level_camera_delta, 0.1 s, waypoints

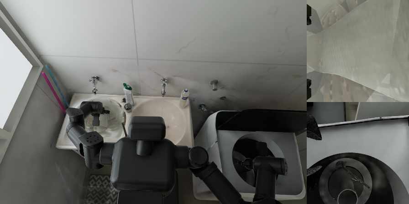R 593 1230 243, -11 97 23, 99 13 -8, 51. L -424 1460 719, 1 95 32, -100 0 4, 67. Camera 1363, 1 87 50, 100 -1 0

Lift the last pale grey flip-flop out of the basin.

R443467523513502511500 L500501498499500501459
